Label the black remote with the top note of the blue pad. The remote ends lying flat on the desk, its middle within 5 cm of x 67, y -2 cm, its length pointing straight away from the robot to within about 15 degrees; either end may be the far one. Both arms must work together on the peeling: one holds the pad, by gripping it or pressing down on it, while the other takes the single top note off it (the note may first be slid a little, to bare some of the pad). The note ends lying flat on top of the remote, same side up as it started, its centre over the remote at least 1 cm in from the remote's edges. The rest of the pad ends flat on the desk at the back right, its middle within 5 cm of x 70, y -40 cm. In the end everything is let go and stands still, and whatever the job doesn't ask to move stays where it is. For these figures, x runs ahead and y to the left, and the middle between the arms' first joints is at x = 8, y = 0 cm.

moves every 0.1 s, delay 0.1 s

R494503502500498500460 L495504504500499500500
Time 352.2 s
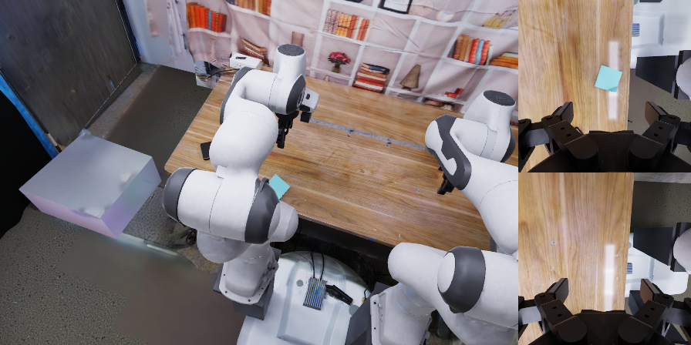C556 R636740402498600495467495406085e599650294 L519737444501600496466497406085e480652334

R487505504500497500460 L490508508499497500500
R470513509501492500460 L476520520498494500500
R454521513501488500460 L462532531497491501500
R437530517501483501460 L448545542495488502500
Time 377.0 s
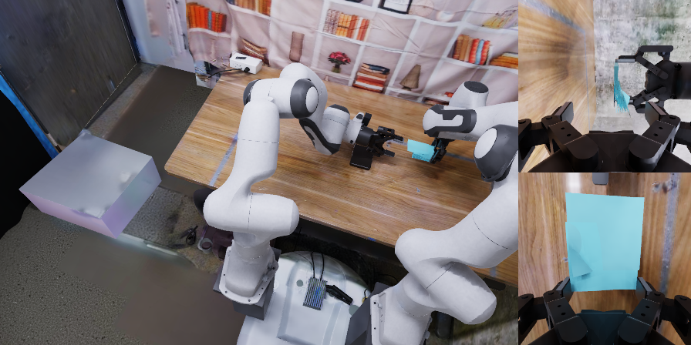C556 R660781458500600500534500594073e638655360 L633781466593506463506400497085e513688439

L524492501497496495500
L517494503498496496500
L512496504498496497500
L508498505498496498500
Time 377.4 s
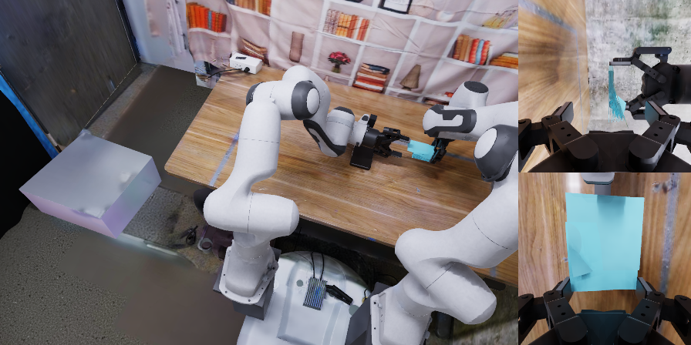C556 R660781458500600500534500594073e638655360 L638779465593503463502400498085e514691440

L507498505498496498500
L507499504498496498500
L507499504498496498500
L506500503498497498500
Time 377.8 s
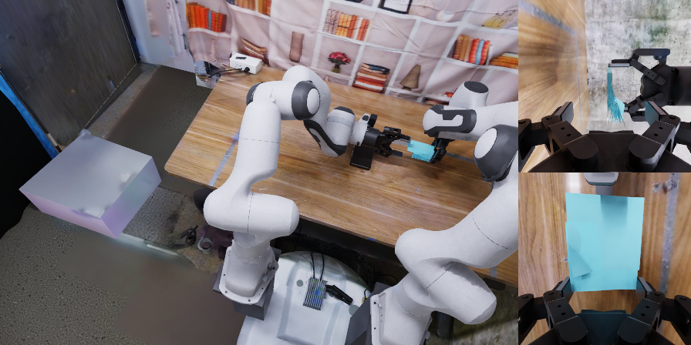C556 R660781458500600500534500594073e638655360 L639779466593502464502400499085e514691440

L505500502
L504501501
L502501501
hold
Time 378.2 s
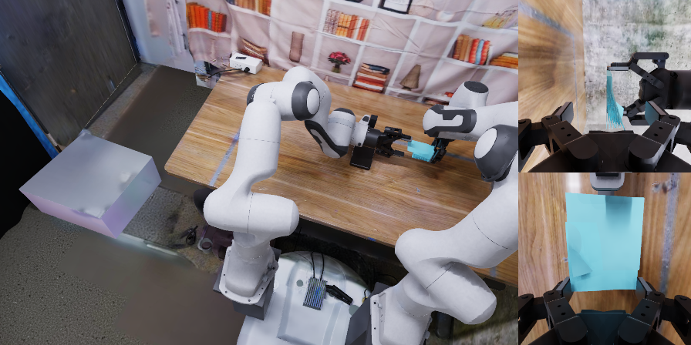C556 R660781458500600500534500594073e638655360 L640779466594500466500400501085e515692440

hold
hold
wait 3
L500498499500500501460
L501497499500500501460
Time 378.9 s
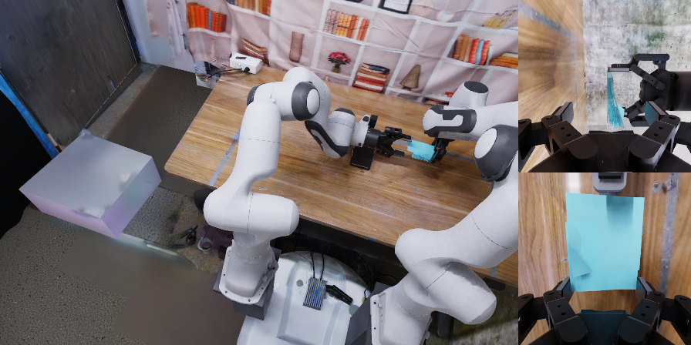C556 R660781458500600500534500594073e638655360 L640779466594500467500400500084e515692440

L502495498500500500460
L503494498500500500460
L502495499500500500460
L500497499501500501460
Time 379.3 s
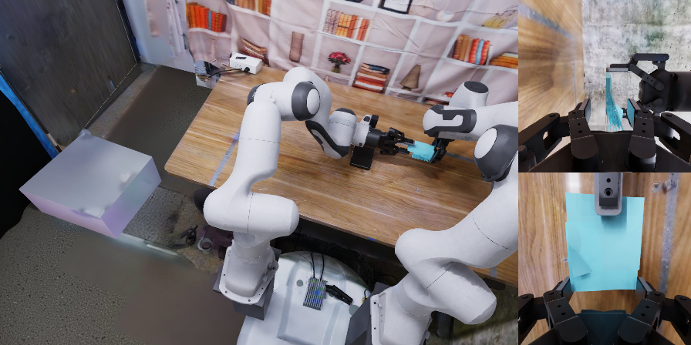C556 R660781458500600500534500594073e638655360 L641778466594499467499400501039e515692440

L499498500501500501467
L499498500501500501483
L499498499500500501495
L498499499
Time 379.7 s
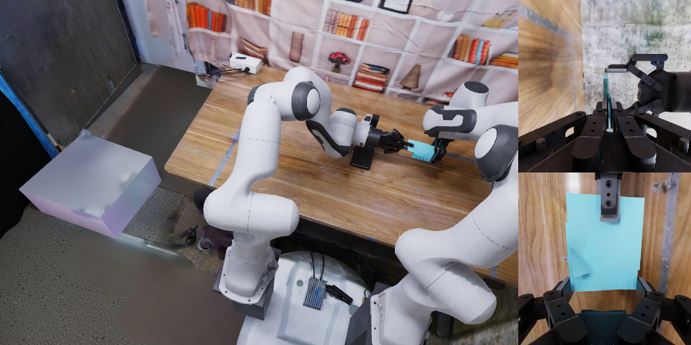C556 R661781458500600500534500594073e638655360 L642778466594499467499400500002e515692440

L497498499
L497498499
L493494500
L489490501
L479487504
L469485506
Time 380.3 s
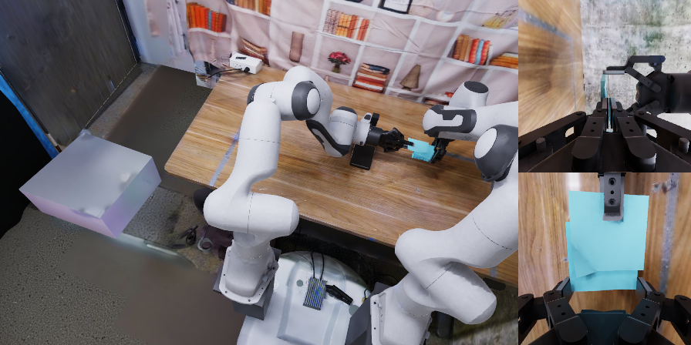C556 R660781458500600500534500594073e637655360 L641777467594500467500400499002e514691440

L457486509
L448487510
L451491507497502500498
L458493502497504500498
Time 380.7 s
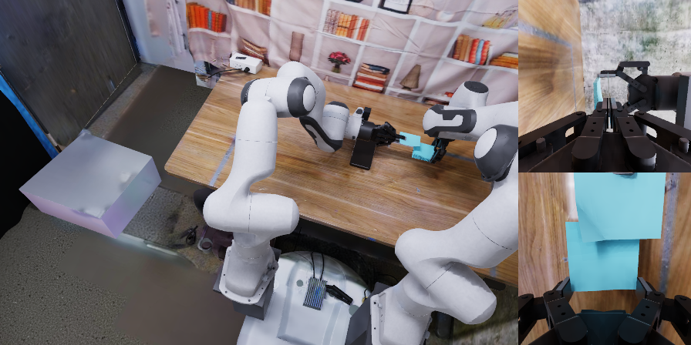C556 R660781458500600500534500594073e637655360 L632773473595500470500400498002e510686439

L472496494498505501498
L484498489498506501498
L492499486498506501498
L494499485498506501498
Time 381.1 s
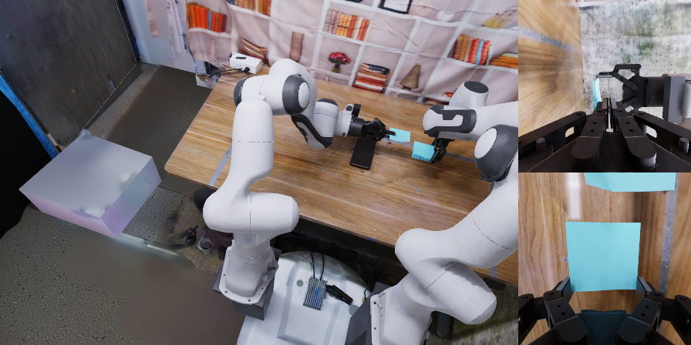C556 R660781458500600500534500594073e637655360 L625772476596500472500400498002e506684438

L494499486498506501498
L494499487498506501498
L494498490498505501498
L495498495499503500498
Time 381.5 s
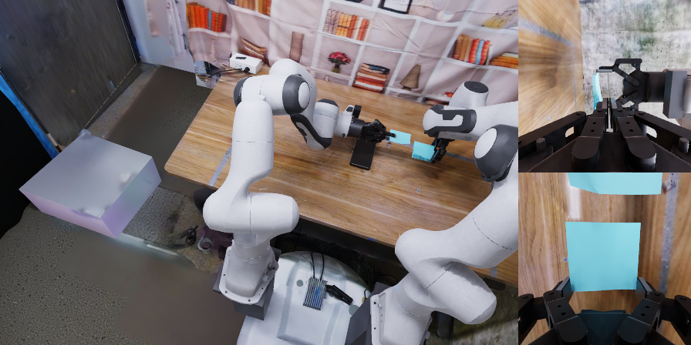C556 R660781458500600500534500594073e637655360 L625772474595500469500400499002e506684438

L496499498
L497500500
L498501501
hold
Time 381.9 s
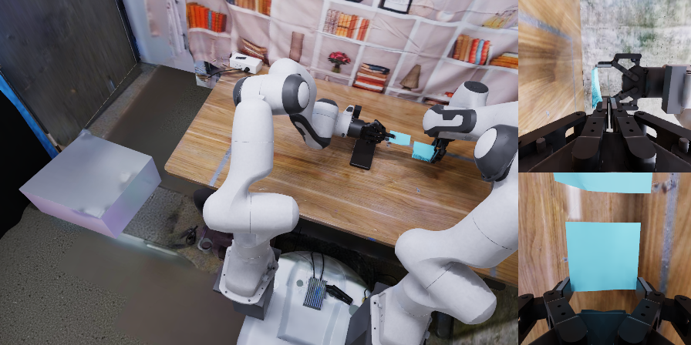C556 R660781458500600500534500594073e637655360 L624772472594500466500400500002e506683438

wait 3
R508504500 L498503502501500501498
R516507499 L495505504501500503498
R536518498 L488512509503500507498
R555528498 L481518514504499511498
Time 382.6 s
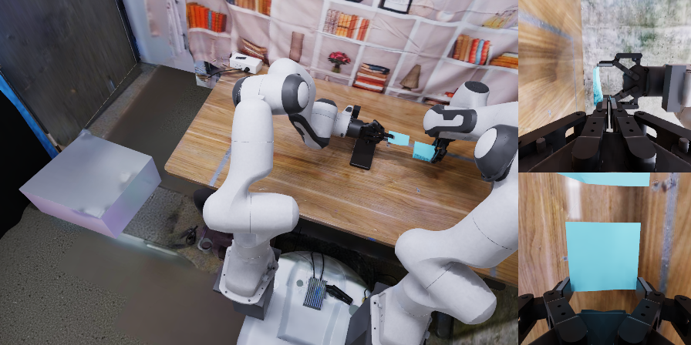C556 R662781458500600500534500594073e638656360 L623773472594501466501400500002e505683438

R571538498 L476523518505499514498
R580545500 L474526520506499516498
R582548501 L474527520506499517498
R581549503 L475527519506499517498
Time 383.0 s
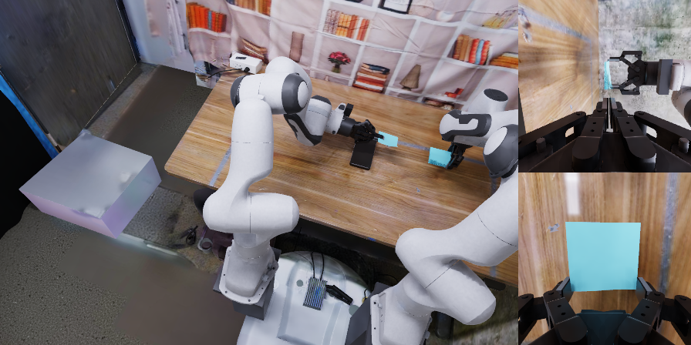C556 R680788456500600500535500594073e647661363 L615779477593513466513401496002e505682437

R571546505 L477528518507499517498
R563544506 L478528518507499518498
R543540506 L481528516506499516498
R528537506 L484527515505499514498
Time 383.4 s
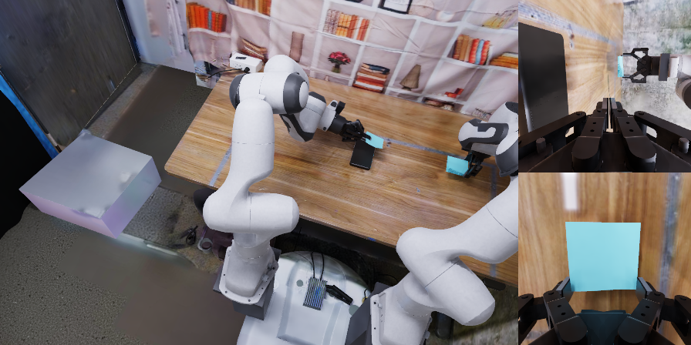C556 R701801455498600500535501594073e658672366 L605787483590529468528404491002e505680436

R515530506 L491526510504499510498
R508524505 L497525508503499507498
R506516504 L503523505502499505498
R507510503499499497500 L506523503502500504498
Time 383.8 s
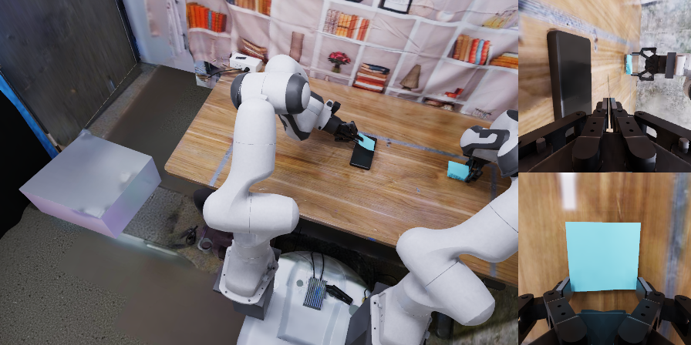C556 R704810456497600500535501594073e663679369 L600793485587538469536408488002e506680436

R507506502499499497500 L507521503
R507504502499499497500 L507519503
R507503502499499497500 L507516505
R507504501499499497500 L507514506
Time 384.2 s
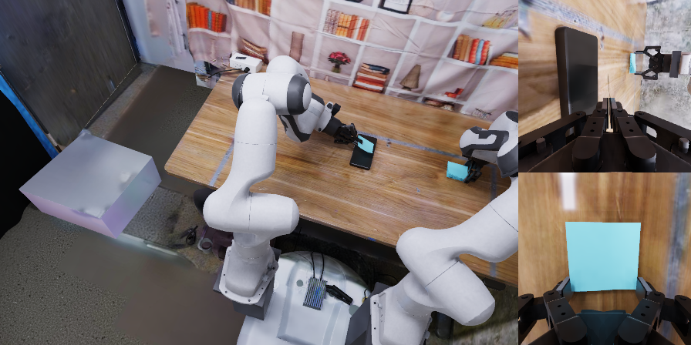C556 R704811456497600501535501594073e664680369 L600795484586540469538408488002e506680436

R506504501499499497500 L507512507
R505504501 L507512507
R503503501 L507512507
R502502501 L507510506
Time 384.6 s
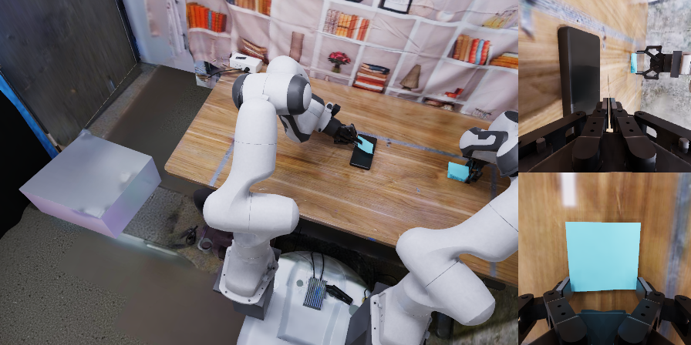C556 R705811456499600500533501594073e664681370 L600796485586541470539409488002e507681436

L506508505
L504505504
L501502503
hold
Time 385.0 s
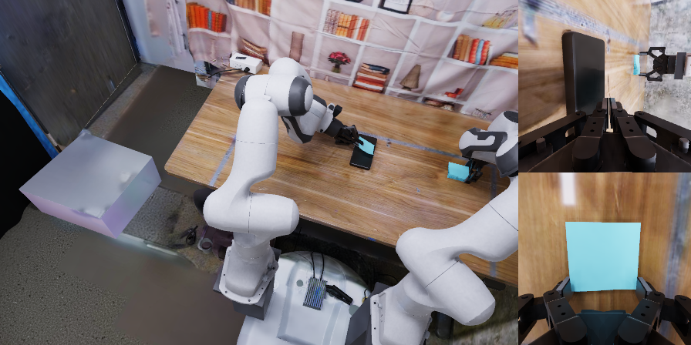C556 R706812456499600500534501594073e664681370 L602799486586541470539409487002e508683438

L498497500
L498497499
L499497498
L499497498
L499497498
L499497498
L499497498
L499497498
L499497498
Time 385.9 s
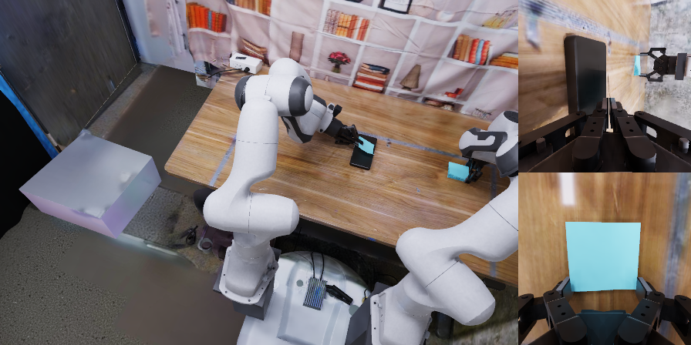C556 R706812456499600500534500594073e664681370 L602799487586541470539409486002e508684438

L499497498
L499497498
L499497497
L499498497
L499499497
L499499497
L499499498
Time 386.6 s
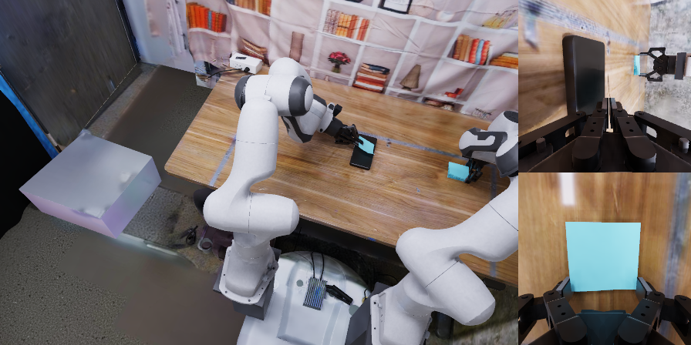C556 R706812456499600500534500594073e664681370 L602799486586541470539409486002e508683438

hold
hold
hold
hold
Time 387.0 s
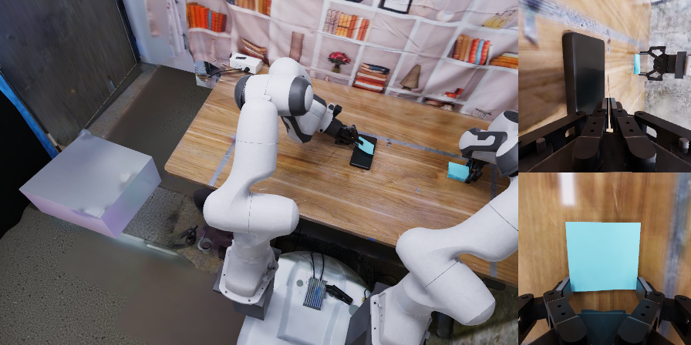C556 R706812456499600500534500594073e664681370 L602799486586541470539409486002e508683437

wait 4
R500499500500500500512 L501501500500500499514
R500499500500500500512 L501502500500500499513
R501496499500500500512 L496503502500500501513
R502494499 L492504504501499503500
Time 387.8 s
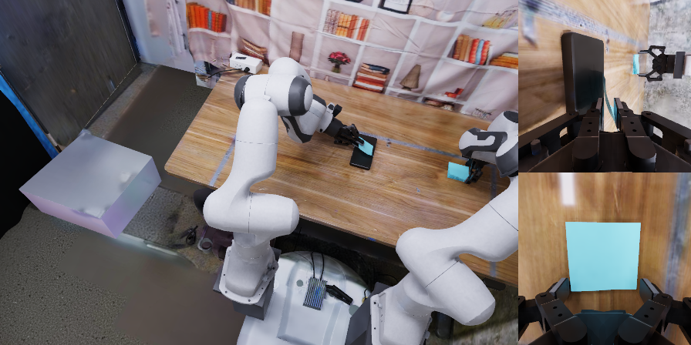C556 R706812456499600500534500594084e664681370 L602798486586541470539409486014e508683437

R505483498 L483503507502499507500
R507472497 L475502509503500510500
R508457496 L467490511505500514500
R506446494 L463478513505500517500
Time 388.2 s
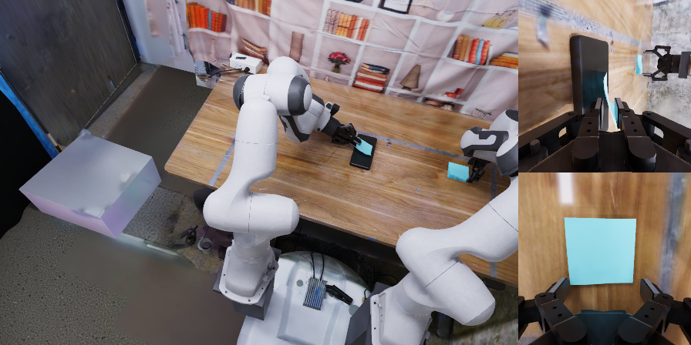C556 R708809457501600501534499594085e663680369 L598799487585544471541410485015e507681436

R502439494 L460461513505499519500
R498435494499499503500 L459449513506499521500
R495446494499499503500 L465452510505498519500
R493458494499498504500 L472460506505498516500
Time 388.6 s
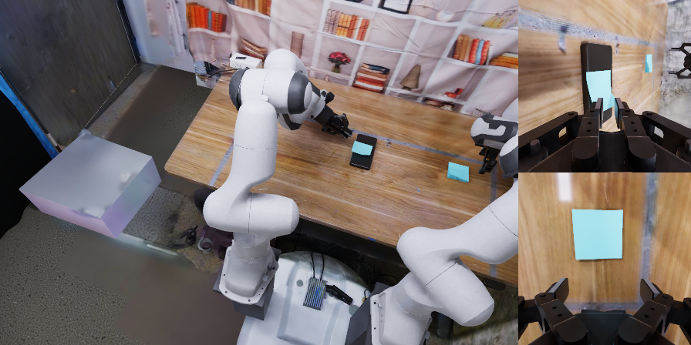C556 R711792457503600501536498593085e660673365 L587788492577557473554418480015e505671429

R491477494499498504500 L484478501503498511500
R490491494499498505500 L492495499501499508500
R490499495499498505500 L497506499500499506500
R491501496500498505500 L499510501499499505500
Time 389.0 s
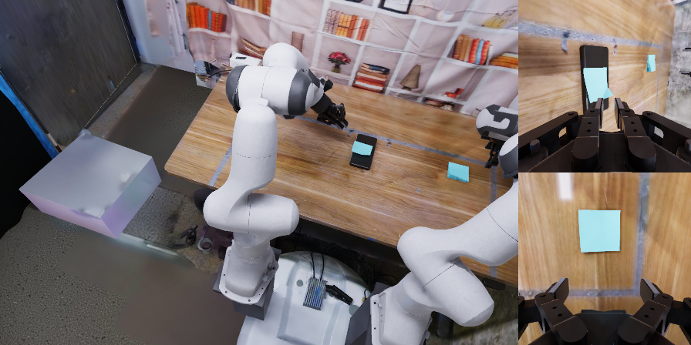C556 R712784456504600500535498593085e657668363 L582778493573564475560423477015e504663421

R492499497500498505500 L500509503500499505500
R493498499500498505500 L500508505500499505500
R494497499500499504500 L502506505500499504500
R496497499 L502503504
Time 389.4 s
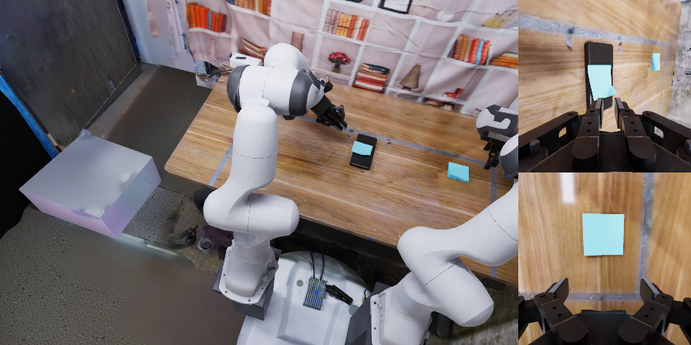C556 R710785455501600500534500594085e657668362 L581780492571566475562425478015e505663421

R498497500 L502501504
R500498500 L501500505
R501498500 L501500505
L501500504
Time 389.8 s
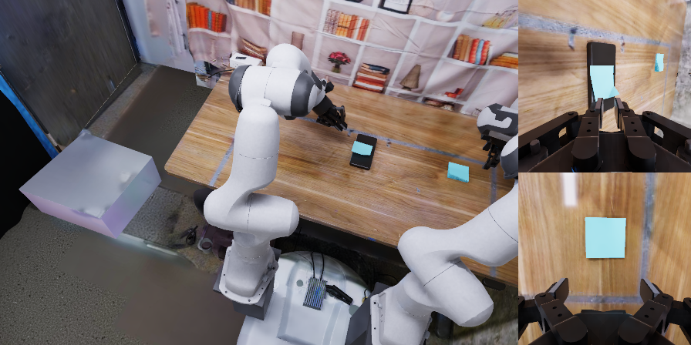C556 R709785455499600500534500594085e657668362 L581780492570568476564426478015e506663421

L501501502
L501502501
L501502500
hold
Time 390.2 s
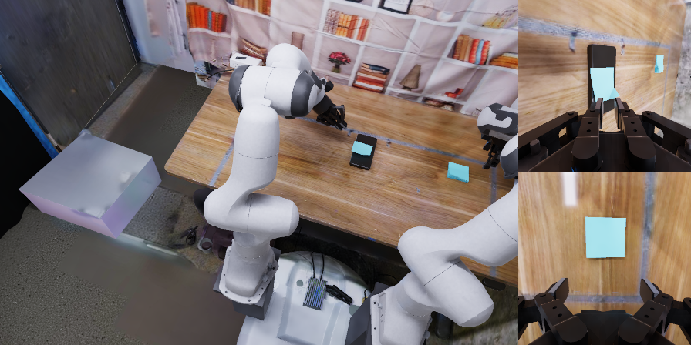C556 R709784455499600500534500594085e657668362 L581780493570568476564426478015e506663421

hold
L501498499
L500498499
L500498498
L500498498
L500498498
L500498498
L500498499
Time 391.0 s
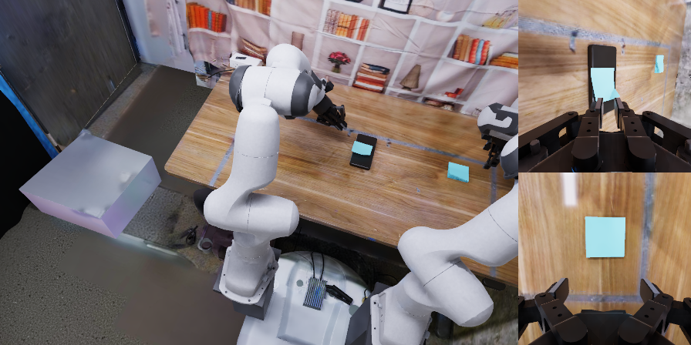C556 R709784455499600500534500594085e657668362 L582781493570567476564426478015e506664422

hold
hold
hold
hold
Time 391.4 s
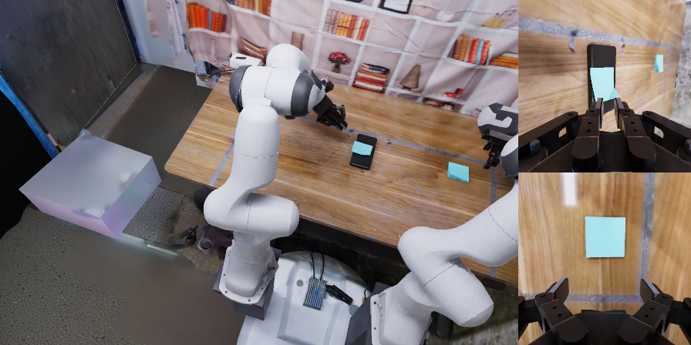C556 R709784455499600500534500594085e657668362 L582781493570567475564426478015e506664422

hold
hold
hold
hold
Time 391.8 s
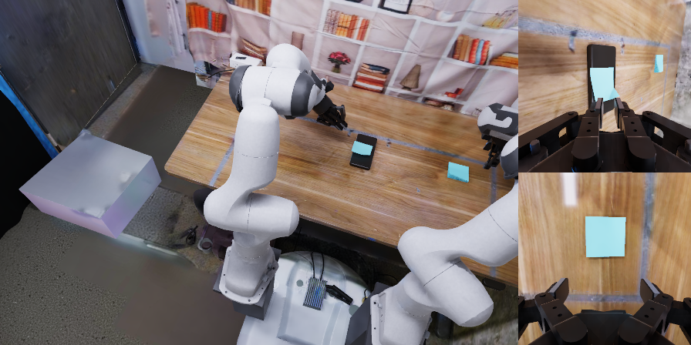C556 R710784455499600500534500594085e657668362 L582781493570567475564426478015e506664422

hold
hold
hold
hold
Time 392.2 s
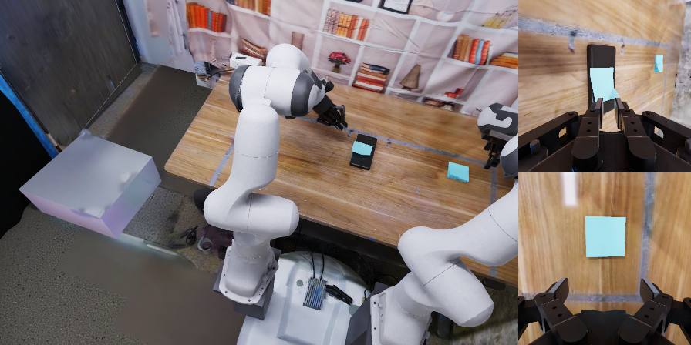C556 R710784455500600500534500594085e657668362 L582781493570567475563426478015e506664422

done
